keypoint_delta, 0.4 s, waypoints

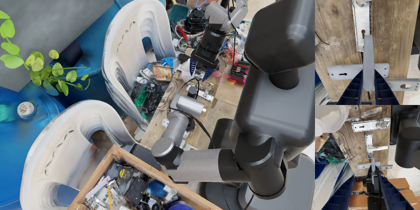R 177 1082 584, -20 91 -36, 84 -3 -55, 51. L 110 1253 404, 0 100 0, 88 0 -48, 19. Camera 1295, 0 92 38, 100 0 0

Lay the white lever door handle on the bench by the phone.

R500500500496500503504500498 L501509500516501489483501508
